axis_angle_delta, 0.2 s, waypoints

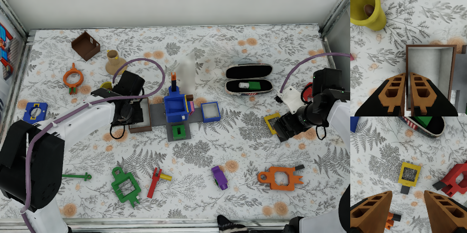R 332 -340 75, 24 12 -96, 55 -84 4, 59. L 382 152 27, 32 5 -95, 13 -99 -1, 4. Camera 5 -2 845, 42 0 -91, -1 -100 -1

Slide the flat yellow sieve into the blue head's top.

right position: -2.5 -0.8 -1.5; rotation: -0.45 0.89 -0.08 14.2; gripper: 6.0
left position: 0.0 0.0 0.0; rotation: 0.85 -0.22 -0.48 0.1; gripper: 0.0
